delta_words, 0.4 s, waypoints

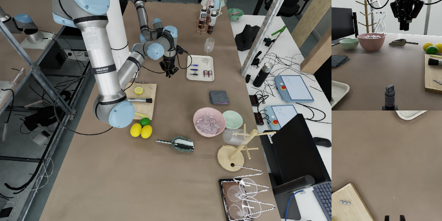R 21 811 840, 0 100 -1, 82 0 -58, 18. L 5 886 1156, 24 35 -90, -97 0 -26, 12. Camera 1011, 0 82 57, 100 0 0

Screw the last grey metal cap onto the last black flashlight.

R up 1 near 2 tipaway 0 close 1 L right 46 down 30 near 17 tipaway 16 cw 6 tipright 19 close 12
